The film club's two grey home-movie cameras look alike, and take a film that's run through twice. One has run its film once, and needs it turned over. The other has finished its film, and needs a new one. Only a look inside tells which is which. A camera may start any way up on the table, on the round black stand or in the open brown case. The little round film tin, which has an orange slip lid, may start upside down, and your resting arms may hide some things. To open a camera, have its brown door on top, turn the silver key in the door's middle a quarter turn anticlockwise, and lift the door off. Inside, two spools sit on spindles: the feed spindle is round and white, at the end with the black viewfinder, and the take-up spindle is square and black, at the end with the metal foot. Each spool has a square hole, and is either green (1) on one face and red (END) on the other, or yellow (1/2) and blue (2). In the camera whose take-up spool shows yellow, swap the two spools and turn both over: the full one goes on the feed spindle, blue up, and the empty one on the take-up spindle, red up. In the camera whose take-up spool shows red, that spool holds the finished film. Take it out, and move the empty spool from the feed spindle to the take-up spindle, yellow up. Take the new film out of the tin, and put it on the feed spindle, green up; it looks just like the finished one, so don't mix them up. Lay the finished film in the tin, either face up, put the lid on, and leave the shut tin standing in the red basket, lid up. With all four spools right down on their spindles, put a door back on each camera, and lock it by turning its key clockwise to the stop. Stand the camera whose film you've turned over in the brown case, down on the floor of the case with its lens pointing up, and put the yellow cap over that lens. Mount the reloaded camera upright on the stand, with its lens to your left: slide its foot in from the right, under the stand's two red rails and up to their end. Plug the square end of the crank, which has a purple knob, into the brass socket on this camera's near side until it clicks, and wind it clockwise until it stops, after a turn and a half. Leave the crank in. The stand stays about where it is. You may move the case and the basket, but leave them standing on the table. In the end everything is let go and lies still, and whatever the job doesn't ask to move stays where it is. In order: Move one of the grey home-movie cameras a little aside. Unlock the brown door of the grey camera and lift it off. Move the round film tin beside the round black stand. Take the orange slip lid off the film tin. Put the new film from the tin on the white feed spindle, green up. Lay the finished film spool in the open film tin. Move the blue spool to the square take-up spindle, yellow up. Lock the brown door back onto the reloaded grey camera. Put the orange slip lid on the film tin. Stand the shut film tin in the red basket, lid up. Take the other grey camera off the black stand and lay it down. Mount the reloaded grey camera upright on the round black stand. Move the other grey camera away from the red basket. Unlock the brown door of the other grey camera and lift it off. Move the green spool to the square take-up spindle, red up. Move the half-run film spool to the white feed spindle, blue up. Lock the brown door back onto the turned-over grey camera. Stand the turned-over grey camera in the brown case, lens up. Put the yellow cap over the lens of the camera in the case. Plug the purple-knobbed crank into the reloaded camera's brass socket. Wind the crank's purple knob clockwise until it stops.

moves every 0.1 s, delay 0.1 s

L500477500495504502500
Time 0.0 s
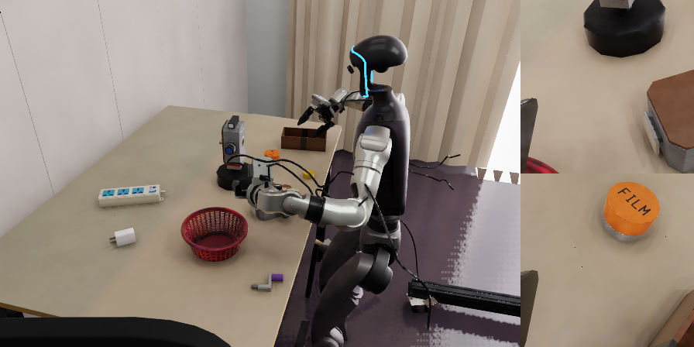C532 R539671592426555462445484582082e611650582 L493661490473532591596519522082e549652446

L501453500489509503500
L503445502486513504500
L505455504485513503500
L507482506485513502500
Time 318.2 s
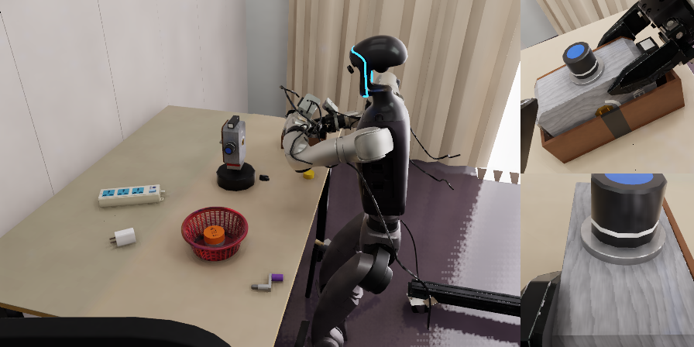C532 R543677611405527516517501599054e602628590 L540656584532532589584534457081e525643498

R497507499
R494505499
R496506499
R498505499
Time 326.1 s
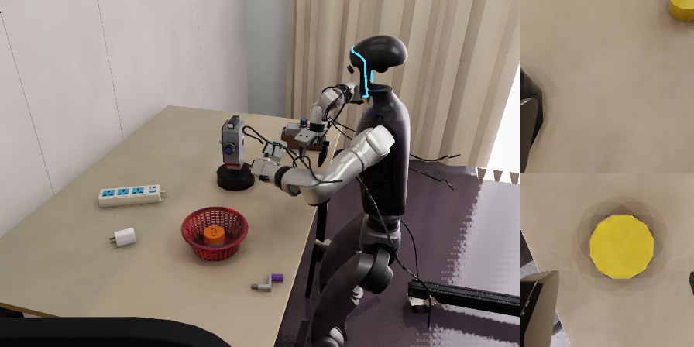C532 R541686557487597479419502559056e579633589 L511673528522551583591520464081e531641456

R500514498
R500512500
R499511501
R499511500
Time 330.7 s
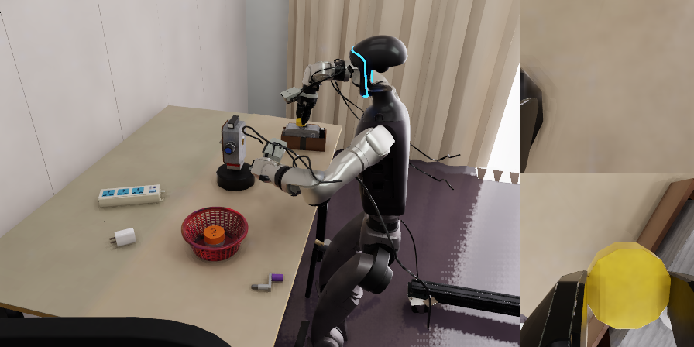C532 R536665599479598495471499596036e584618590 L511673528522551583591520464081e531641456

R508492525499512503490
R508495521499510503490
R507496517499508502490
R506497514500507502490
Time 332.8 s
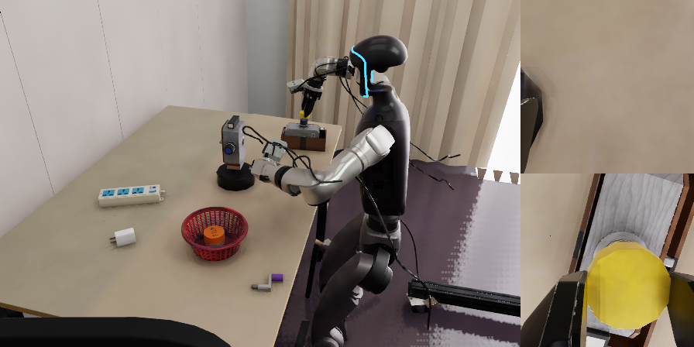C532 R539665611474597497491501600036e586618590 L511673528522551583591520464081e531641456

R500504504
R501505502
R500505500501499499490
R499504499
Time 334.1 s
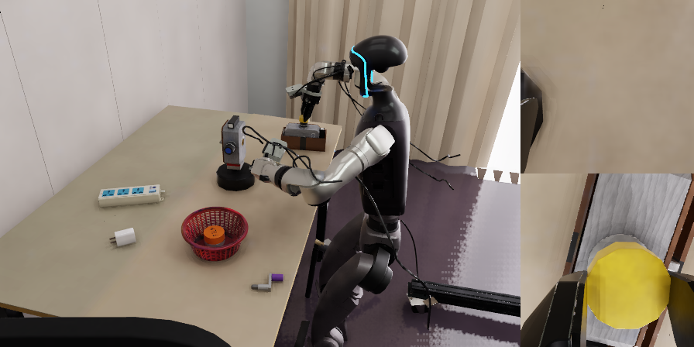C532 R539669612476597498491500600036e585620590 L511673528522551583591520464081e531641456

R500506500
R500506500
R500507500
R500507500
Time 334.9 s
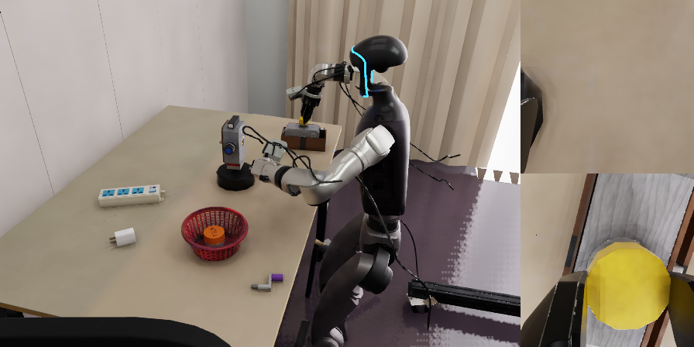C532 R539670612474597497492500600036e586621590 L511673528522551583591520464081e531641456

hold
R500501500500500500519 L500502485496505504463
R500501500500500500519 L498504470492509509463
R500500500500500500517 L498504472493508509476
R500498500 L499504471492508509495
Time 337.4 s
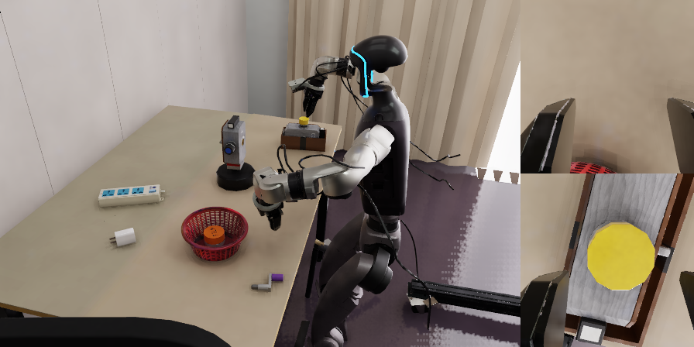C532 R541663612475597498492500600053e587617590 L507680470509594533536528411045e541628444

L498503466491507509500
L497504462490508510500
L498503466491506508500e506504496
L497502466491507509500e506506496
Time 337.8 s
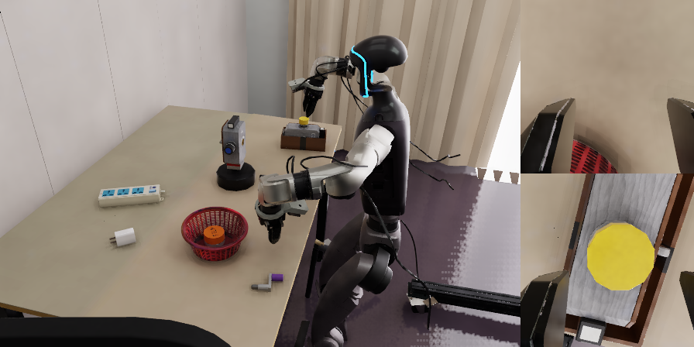C532 R541663612474597498492500600053e587617590 L506681458501597523524522405045e543628443

L496502464491509511500
L495500467491507510500
L495500467491507510500
L495499469491507509500
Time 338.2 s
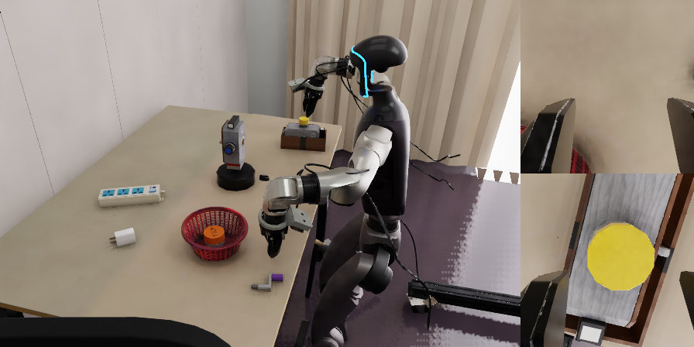C532 R541663612474597498492500600053e587617590 L505683448490598516512517402045e546630441

L497501465489507509500e512487494
L496498476492504506500e509480496
L497500481494504505500
L498505487497504504500
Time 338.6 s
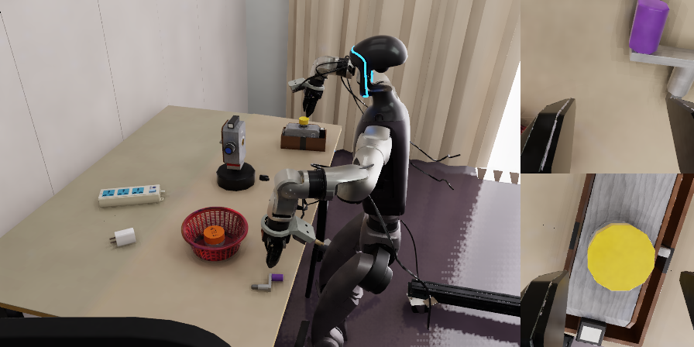C532 R541663612475597498492500600053e587617590 L505682439484598508505509401045e549628440

L500503482495504504500
L497500485495503505500
L497499487496503504500
L496498488496502504500
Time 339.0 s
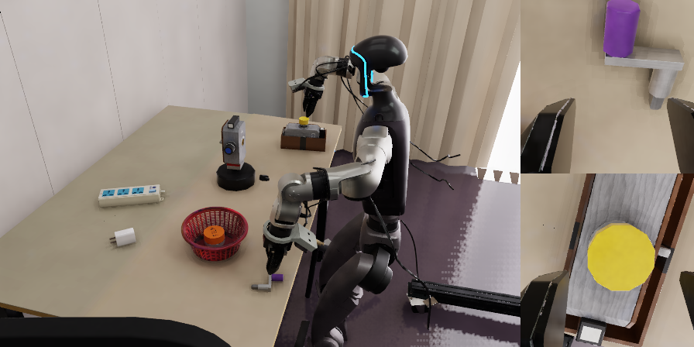C532 R541663612475597498492500600053e587617590 L505684435480598506501506400045e551626439

L498499487496502503500
L499500487496502503500
L499499489496502503500
L498498492497501502500
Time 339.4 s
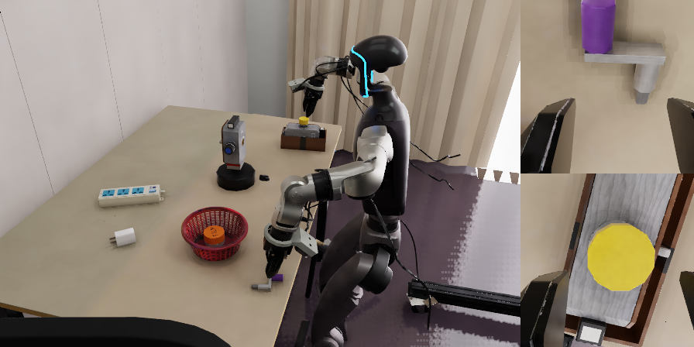C532 R541663612475597498492500600053e587617590 L504684432476597504497503400045e552624439

L498498495e499493502
L500499496
L502501495
L503502496
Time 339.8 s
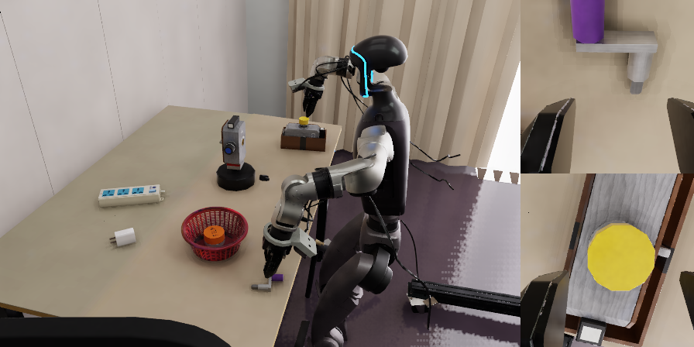C532 R541663612475597498492500600053e587617590 L504684432475597503496502400045e552623439

L502500496
L501500497
hold
hold
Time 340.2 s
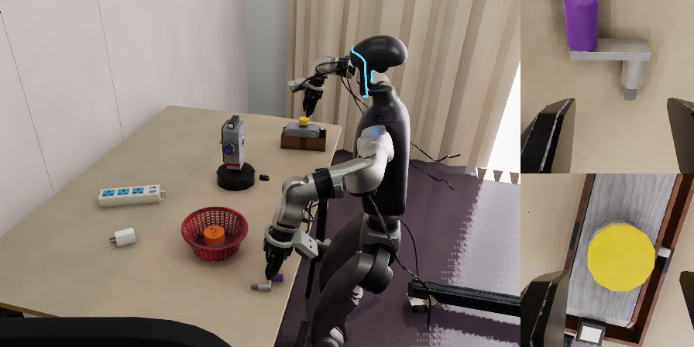C532 R541663612475597498492500600053e587617590 L504684431475597502497501400045e552623439

hold
hold
hold
L498509497500501499491
L495516494501502499491
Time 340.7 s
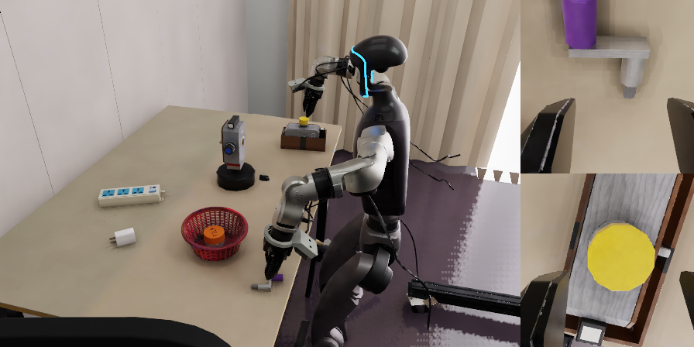C532 R541663612475597498492500600053e587617590 L504684431475597503497502400043e551624439

L497521491500502497495
L503522487498501495500
L504514490498501496500
L503511493498500497500e494501503
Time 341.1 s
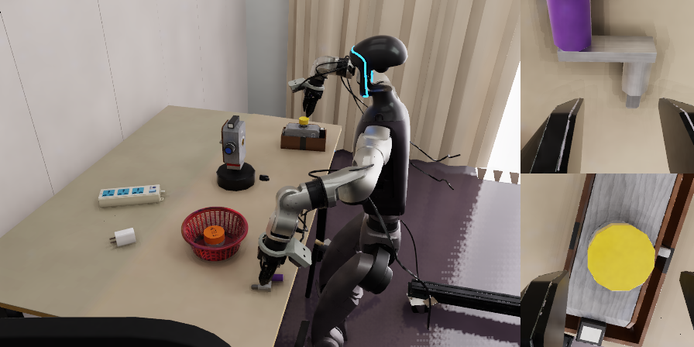C532 R541663612475597498492500600053e587617590 L501690430476597505495504400036e548629440

L500509497e495499503
L499510500
L501512498
L499511500
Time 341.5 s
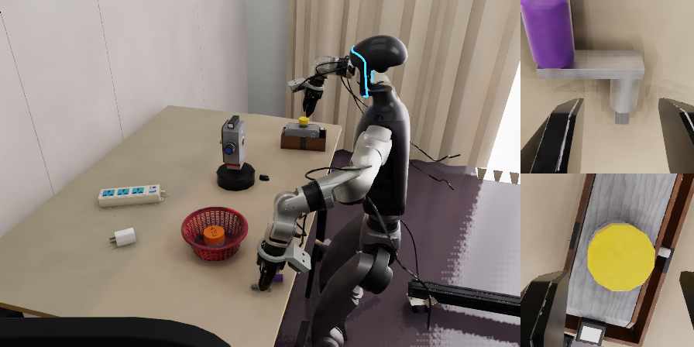C532 R541663612475597498492500600053e587617590 L501693429477597505495503400036e546630441

L498509499
L499506499
L500503499e498497501
Le498496501
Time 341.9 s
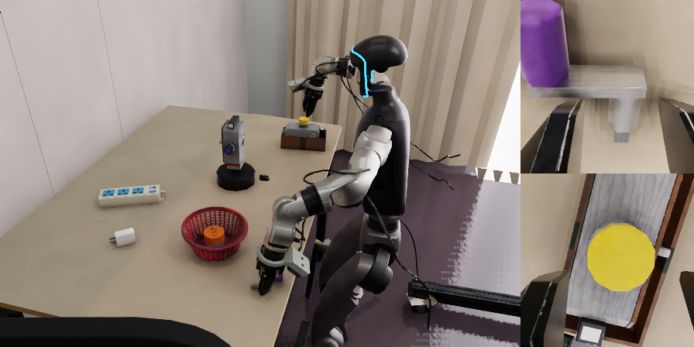C532 R541663612475597498492500600053e587617590 L500695428477597503495502400036e545632441

hold
L501502500
hold
hold
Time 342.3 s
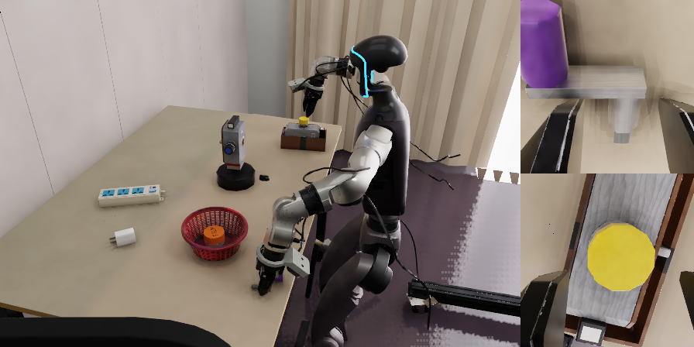C532 R541663612475597498492500600053e587617590 L500695429477597504495503400036e545631442

hold
hold
L500500501500501500464
L500500501500501500464
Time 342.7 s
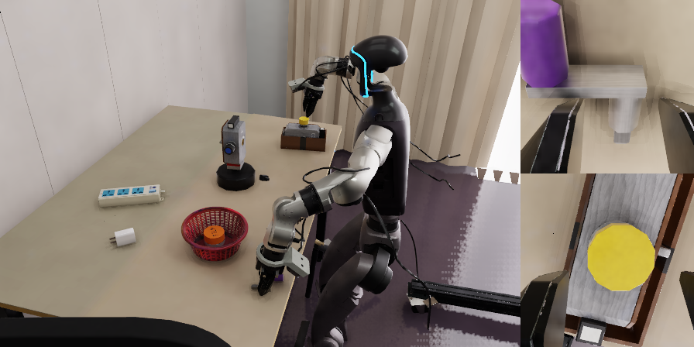C532 R541663612475597498492500600053e587617590 L500695429477597504495502400022e545631442

L500500501500500500478
L500500500500500500488
L500500500500500500488
L500500500500500500488
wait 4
L500490501
L500480500
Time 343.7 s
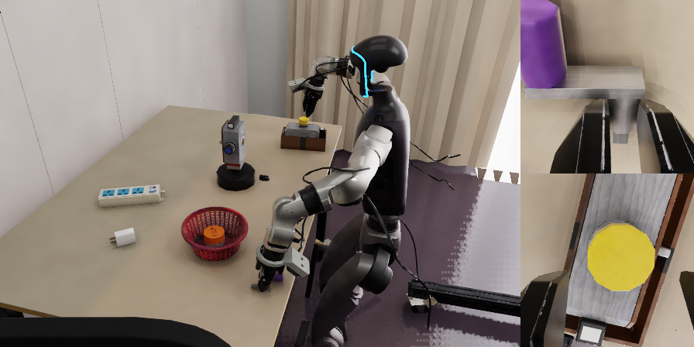C532 R541663612475597498492500600053e587617590 L500695429478597503494502400013e545630442

L498472508505501501490
L495471516510501503490
L492473528517502504490
L490474535521502505490
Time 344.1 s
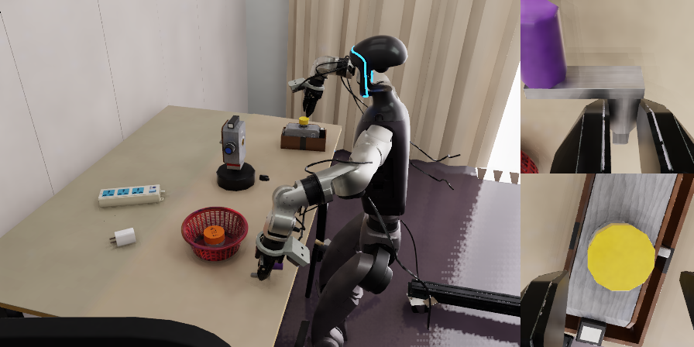C532 R541663612475597498492500600053e587617590 L499685433476596512493511401013e546626441

L491477540522502504490
L492478540522501504490
L494483532517501503490
L494484533516501503490
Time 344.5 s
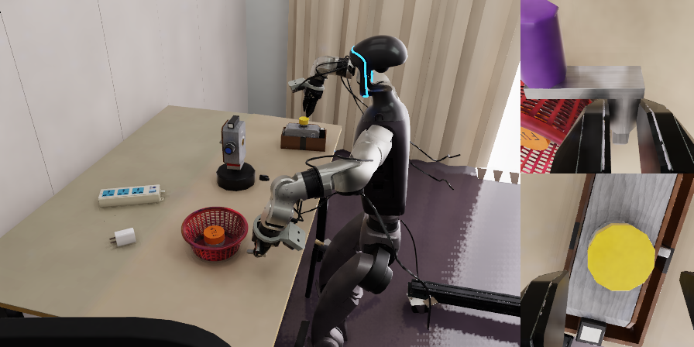C532 R541663612475597498492500600053e587617590 L497679445473590535490534406013e546624442

L494483537517502503490
L494484535516502503490
L496484536516501502490
L496484540517501501490e499497501
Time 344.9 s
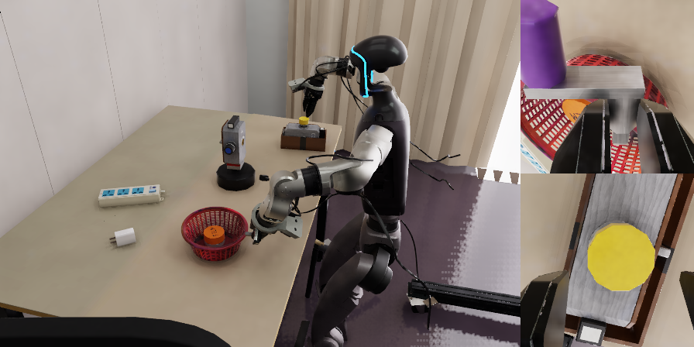C532 R541663612475597498492500600053e587617590 L496675456472582550488549414013e546624442

L496485540518501501490
L497487539517501500490
L498489539517501500490
L498487542517502500490
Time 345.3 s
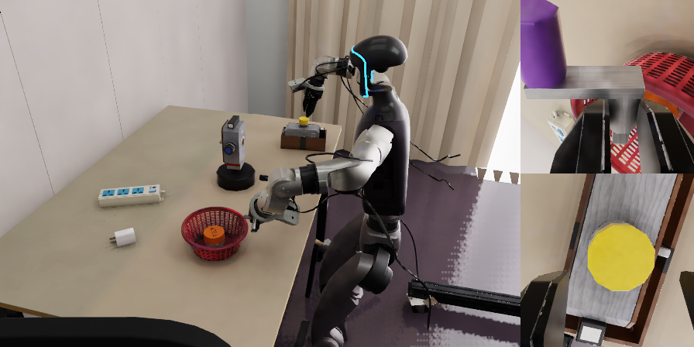C532 R541663612474597498492500600053e587617590 L495671468473572563488563423013e545624442

L497485544518502500490
L497485545518502500490
L497483547518502500490
L497483547518501500490
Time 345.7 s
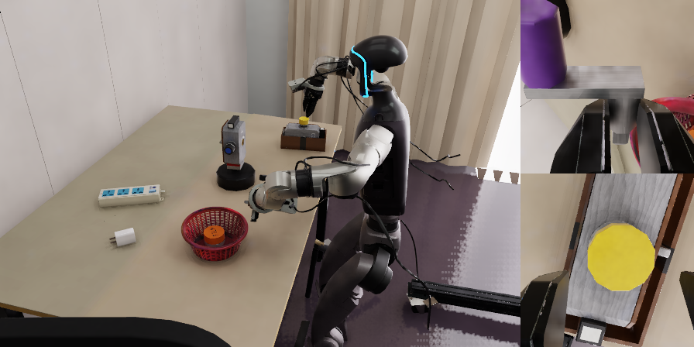C532 R541663612474597498492500600053e587617590 L495669483476559577488577437013e543628443

L498483547518502499490
L498483547518502499490
L498486533513501499490
L499487532512501499490
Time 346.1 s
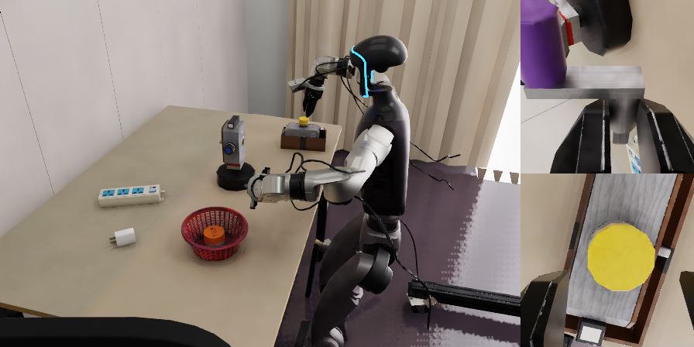C532 R541663612474597498492500600053e587617590 L495665497479545587489587452013e541632444

L499487537513502499490
L500485546516503498490
L500488533512502498490
L500488532511502498490
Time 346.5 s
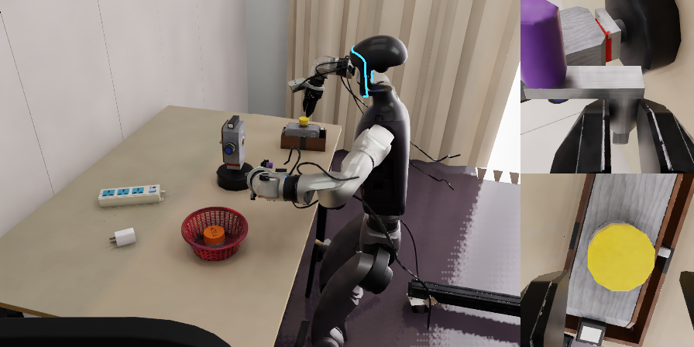C532 R541663612474597498492500600053e587617590 L495663509482534592491593464013e538637447

L500488536512502498490
L501486545515503497490
L501488531511502498490
L501488532511502498490
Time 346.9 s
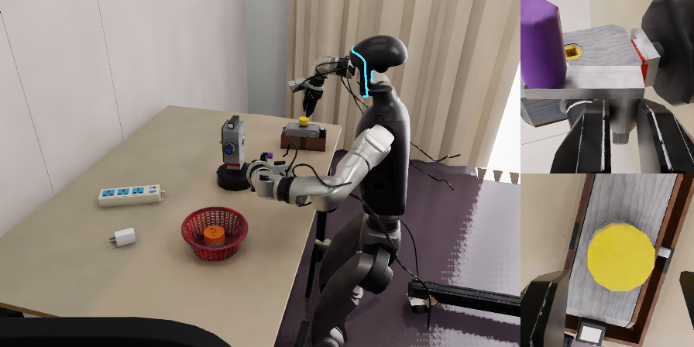C532 R541663612474597498492500600053e587617590 L496662521486524596494597475013e535643452

L501489535511502498490
L502488544514503497490
L500489530510502498490
L501490527509502498490
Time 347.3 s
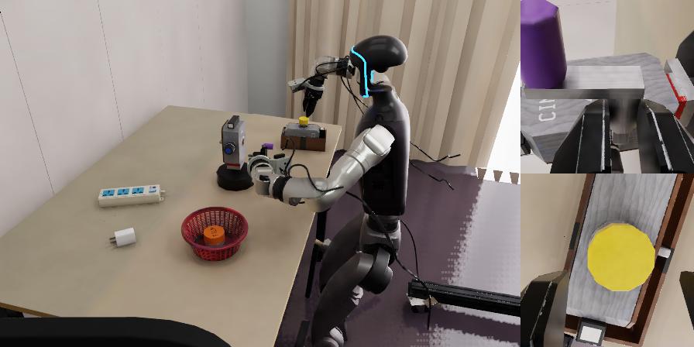C532 R541663612474597498492500600053e587617590 L497661533489514598498599486013e532648458

L501490526508502499490
L502490529509503498490
L501490523507502499490
L501491519506502499490
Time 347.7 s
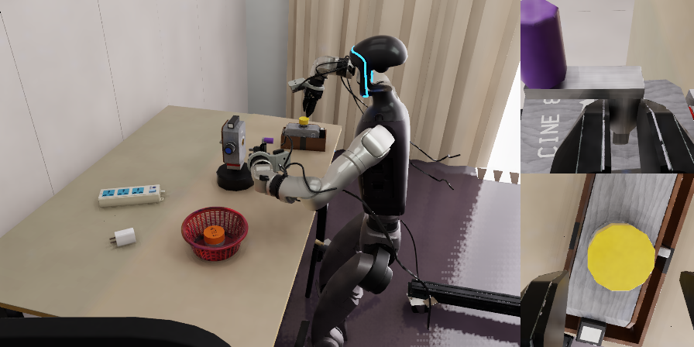C532 R541663612474597498492500600053e587617590 L497661541491508599501600492013e530650464

L502490516506502500490
L502490515506502500490
L502490512505501501490
L498489509504501501490
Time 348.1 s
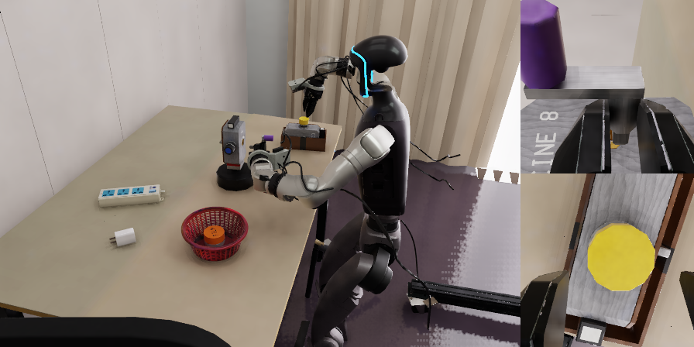C532 R541663612474597498492500600053e587617590 L497661545492505600502600495013e529651467

L495489507504501501490
L494490506503502501490
L497491505503502501490
L499491505503502501490
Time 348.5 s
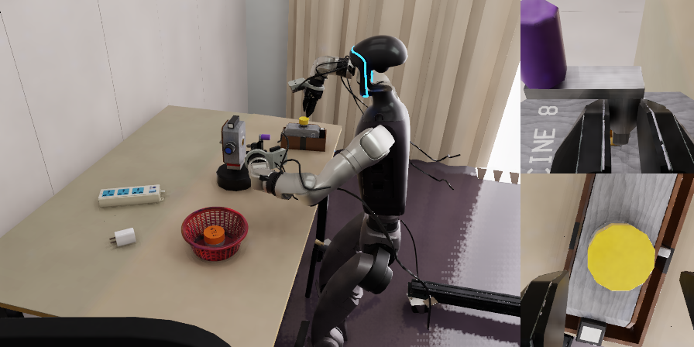C532 R541663612474597498492500600053e587617590 L495661545491505600502600495013e528651470

L502490505503501501490
L502489505503502501490
L503489505503502501490
L502489504503501501490
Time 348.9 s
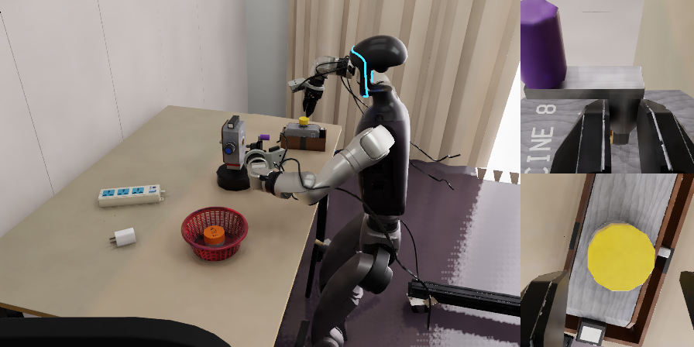C532 R541663612474597498492500600053e587617590 L494660546492505600501600495013e528651470

L502491504503501501490
L501492503503501501490
L499497501
hold
